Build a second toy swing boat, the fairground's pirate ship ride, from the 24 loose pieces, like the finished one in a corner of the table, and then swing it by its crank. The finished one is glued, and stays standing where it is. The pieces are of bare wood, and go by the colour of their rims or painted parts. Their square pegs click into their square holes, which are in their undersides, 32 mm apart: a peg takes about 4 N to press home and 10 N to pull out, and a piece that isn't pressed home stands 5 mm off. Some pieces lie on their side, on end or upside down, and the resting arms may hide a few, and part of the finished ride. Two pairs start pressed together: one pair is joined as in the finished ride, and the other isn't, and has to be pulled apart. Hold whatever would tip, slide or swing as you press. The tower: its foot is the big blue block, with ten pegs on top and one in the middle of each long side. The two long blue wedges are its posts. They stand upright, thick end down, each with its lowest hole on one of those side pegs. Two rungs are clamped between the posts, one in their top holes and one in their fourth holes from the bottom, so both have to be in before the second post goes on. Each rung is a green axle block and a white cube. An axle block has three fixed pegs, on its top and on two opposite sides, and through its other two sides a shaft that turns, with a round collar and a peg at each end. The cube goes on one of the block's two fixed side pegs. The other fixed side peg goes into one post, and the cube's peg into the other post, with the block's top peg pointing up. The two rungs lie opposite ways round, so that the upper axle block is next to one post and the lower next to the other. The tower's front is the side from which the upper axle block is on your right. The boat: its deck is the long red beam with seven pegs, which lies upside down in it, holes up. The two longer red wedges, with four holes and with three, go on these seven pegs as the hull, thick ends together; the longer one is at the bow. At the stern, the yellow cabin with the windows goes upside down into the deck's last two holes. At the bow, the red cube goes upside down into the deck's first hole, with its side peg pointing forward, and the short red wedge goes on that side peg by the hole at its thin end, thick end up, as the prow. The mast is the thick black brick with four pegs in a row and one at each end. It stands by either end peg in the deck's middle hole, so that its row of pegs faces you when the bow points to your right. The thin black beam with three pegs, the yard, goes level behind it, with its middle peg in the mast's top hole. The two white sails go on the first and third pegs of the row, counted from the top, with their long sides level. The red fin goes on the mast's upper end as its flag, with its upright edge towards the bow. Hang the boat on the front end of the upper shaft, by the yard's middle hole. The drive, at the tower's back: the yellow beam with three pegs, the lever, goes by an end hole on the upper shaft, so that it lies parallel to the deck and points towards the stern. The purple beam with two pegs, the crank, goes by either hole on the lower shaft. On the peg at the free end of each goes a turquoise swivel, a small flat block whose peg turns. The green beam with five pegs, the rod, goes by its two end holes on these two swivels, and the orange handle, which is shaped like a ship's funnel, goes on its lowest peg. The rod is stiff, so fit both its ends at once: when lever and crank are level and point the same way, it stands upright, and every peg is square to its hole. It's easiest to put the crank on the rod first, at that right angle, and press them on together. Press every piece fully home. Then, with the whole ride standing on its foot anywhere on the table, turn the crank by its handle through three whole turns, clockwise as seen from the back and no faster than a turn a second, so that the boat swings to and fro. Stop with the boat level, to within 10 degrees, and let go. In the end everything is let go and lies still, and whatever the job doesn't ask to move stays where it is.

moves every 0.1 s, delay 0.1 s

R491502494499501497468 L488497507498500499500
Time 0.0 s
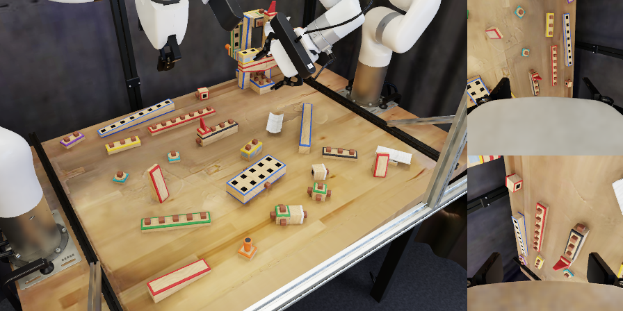C540 R518632501426567511550564442089e635538547 L459579425476587544457450575089e382542349

R482504489498501493468 L477494513496500498500
R465507479494504484476 L458489523490499494500
R453510472491507477493 L446486530485499491500
R448509471491508474500 L439484536483497489500
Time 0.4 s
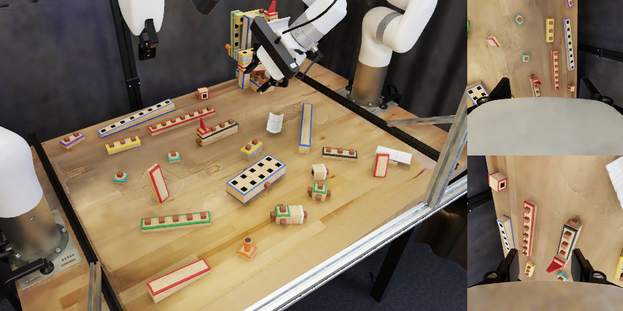C540 R509635495440580509558551436058e622535542 L447575432481592534457460581089e379542348

R465505481494505483500 L464491521490498493500
R461504477493506480500 L464490522489498492500
R454509471493509472500 L452487527484500491500
R439507464493510472500 L439483537483496490500
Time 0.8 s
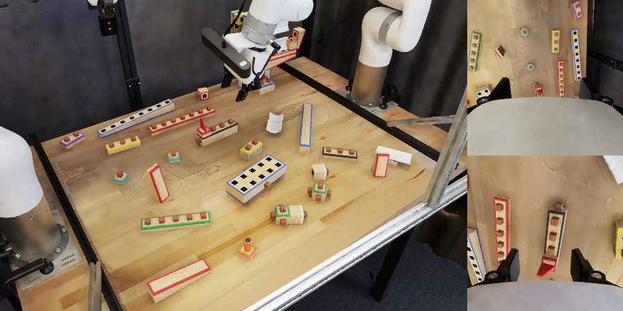C540 R494640486474596505564521426057e597536532 L428571441491599515454483587089e376541352

R446507469495507482500 L454486528489498493500
R456511477497504490500 L466489522495498495500
R478518487499501495500 L484493510498499498500
R490522494 L495498504
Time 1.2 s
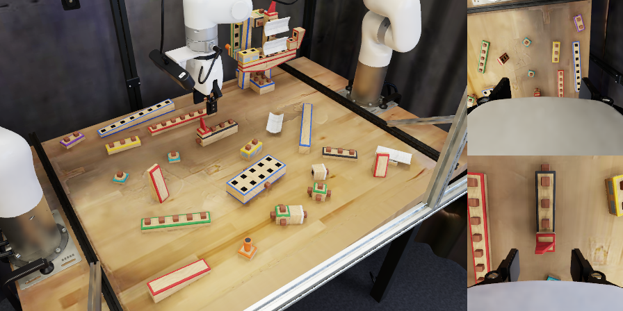C540 R478644477500600501559501420057e572548519 L412566451499600500452499588089e378537360

R499514499
R501506500
hold
hold
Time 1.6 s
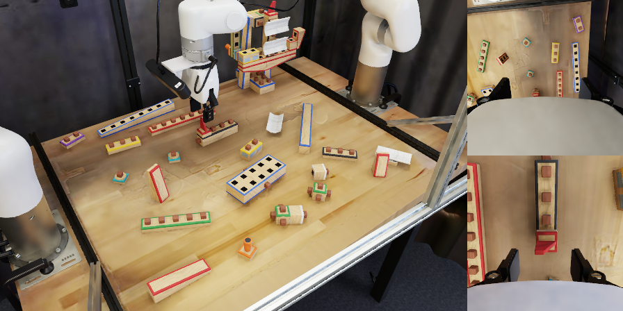C540 R476650475500600500559500420057e568551517 L410566452500600500451500587089e378537361

hold
R501513500
R501526500
R504534502
R503533502500501500500
R503523501
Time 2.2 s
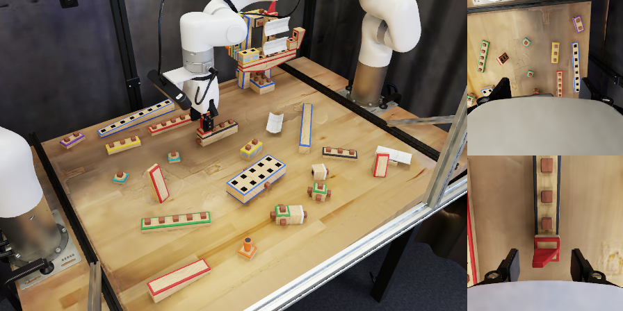C540 R475659475499600500559500419057e566553516 L410566452500600500451500587089e378537361

R504515501
R501506500500500499460
R501502501500500499460
R500500500500500500460
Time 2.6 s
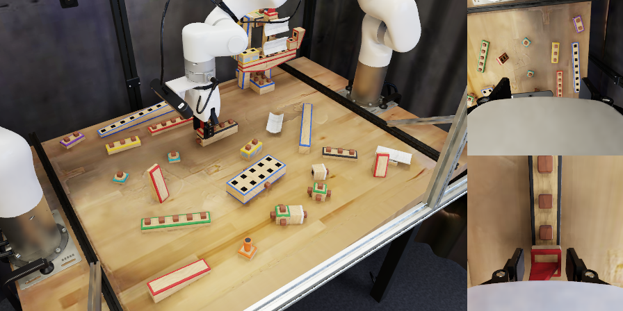C540 R476664475500600500559500419039e565554516 L410566452500600500451500587089e378537361

R500500500500500500470
R500500500500500500470
R500500500500500500470
hold
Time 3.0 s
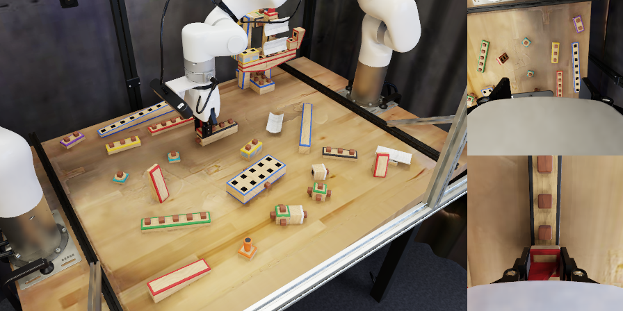C540 R476664476500600500559500419031e565554516 L410566452500600500451500587089e379537361

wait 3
R500490500 L511505502500494498466
R500481500 L523511504500488497466
R504466495502505506490 L538521505497476495475
R511457491504510511490 L550528506496465492493
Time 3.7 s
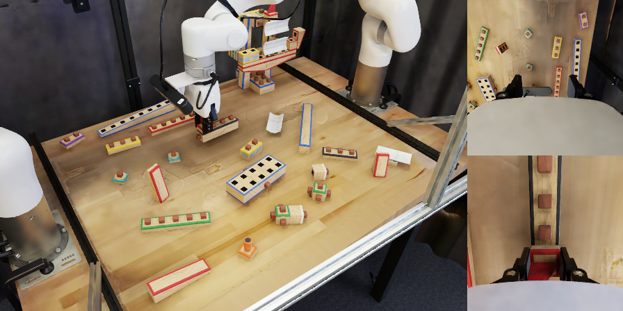C540 R477661476500600500559500419031e566553516 L415568453503600500443501582061e379537361

R521457485506514519490 L550530507494462492500
R525463486507520524490 L547528505492460492500
R529471487505520525490 L543526506490459492500
R518484494502512516490 L523515502494479496500
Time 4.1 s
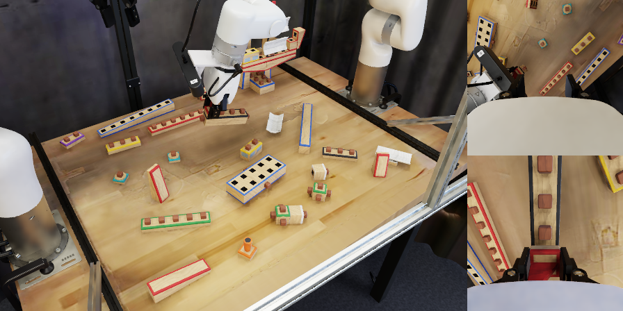C540 R483642470470594514529523407031e583543517 L439579457519598498406519527055e384536363

R517485496502512516490 L523515503494479496500
R509487499502511514490 L518509503496482496500
R517482487500509518490 L523516502492479496500
R510486496499510516490 L518509503494481497500
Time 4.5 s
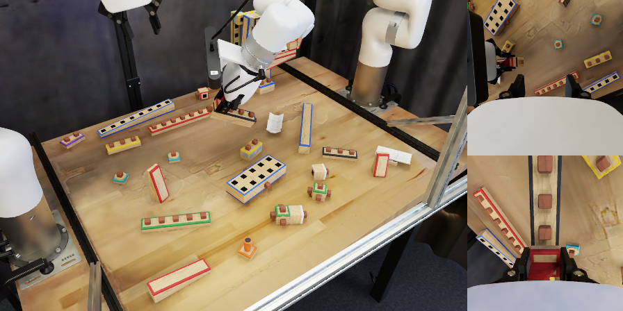C540 R489635468451584523505529405031e592539519 L449585458526596497404526494055e387535365

R518481488499511520490 L523516502491478497500
R521471490497517530490 L537518506487465493500
R530465478496514533490 L543526505483462493500
R526472482496509524490 L547528506481462493500
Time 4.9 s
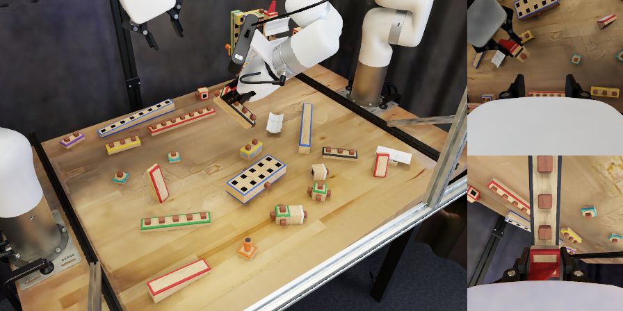C540 R495624464429561535472521406031e598537519 L462591460537593495420529448055e390534369

R519479486498504515490 L551530506480464493500
R509489495499502507490 L550534505483472495500
R504497496 L549536503486479497500
L535533499492489499500
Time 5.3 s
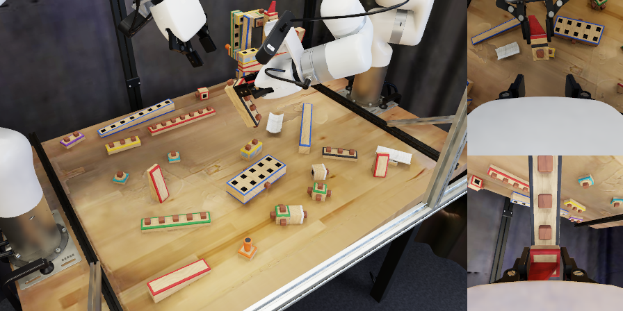C540 R502617460421548538463512408031e601537518 L481601464548588494455518412055e394533377

L521529495
L509515497
L502506497
hold
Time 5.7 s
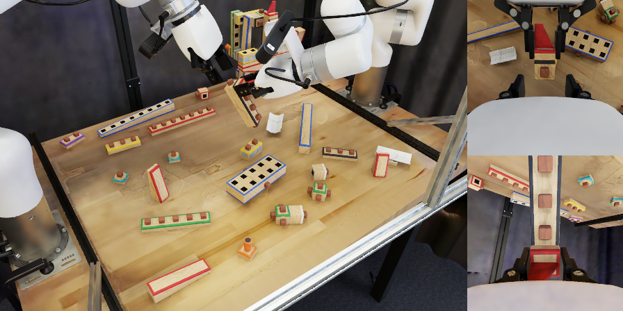C540 R502617460421548538463512408031e601537518 L491612463549587492464512408055e397533384

hold
L506510500
L512521499
L515528495499502501500
L514526495
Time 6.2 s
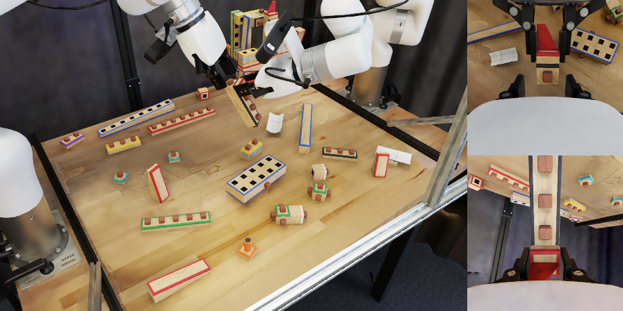C540 R502617460421548538463512408031e601537518 L494617463549587493464513408055e398534387

L511518496
L506512497
L503505499500500500460
L501502499500500500460
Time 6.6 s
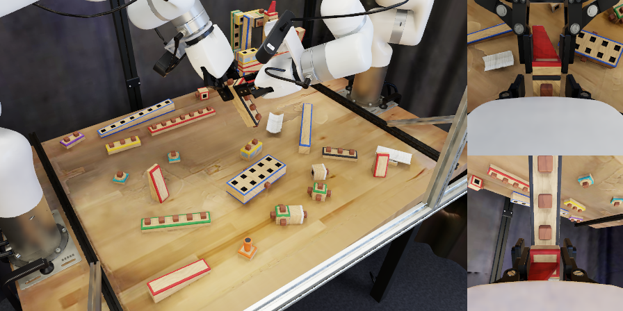C540 R502617460421548538463512408031e601537518 L498623462549587492463512408050e400534391

L500500499500500500460
L500500500500500500469
L500500500500500500469
L500500500500500500469
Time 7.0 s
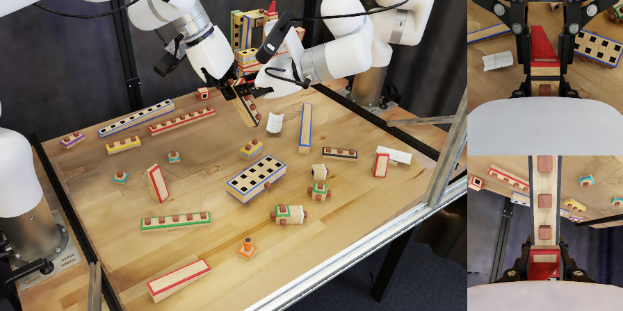C540 R502617460421548538463512408031e601537518 L498624462549587492463512408031e400534391

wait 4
L499500500
L499501500
L498502501
L497502501
L496502502
L495503502
L494504503
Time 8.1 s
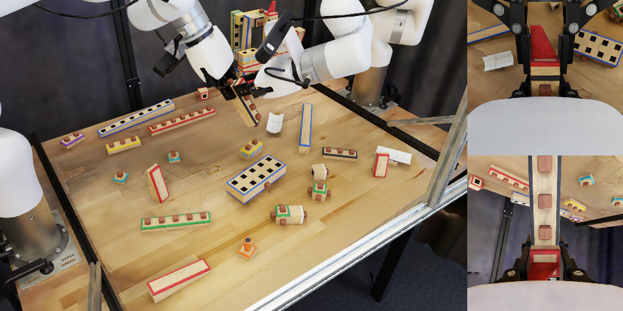C540 R502617460421548538463512408031e601537518 L498624462549587492463513408031e400534391

L492505503
L491507504
L490508504
L494504503
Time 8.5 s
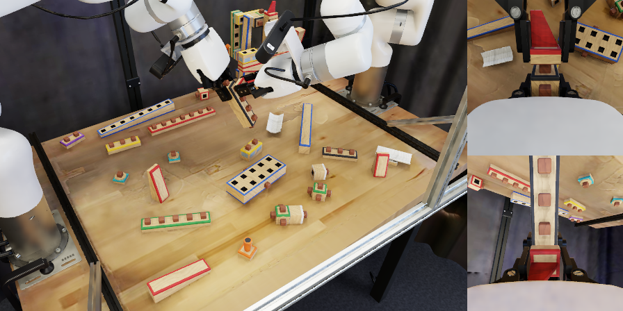C540 R502617460421548538463512408031e601537518 L495625463549587492463512408031e399534391

L494503503
L496501502
L498500501
hold
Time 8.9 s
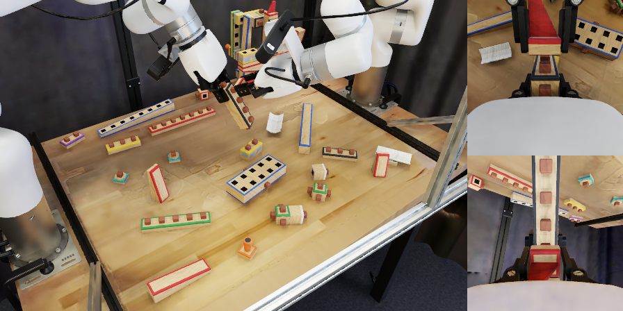C540 R502617460421548538463512408031e601537518 L493627464549587492463512408031e399534392

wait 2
L492504504
L485509508
L484509509492492499490
L488506507485485497490
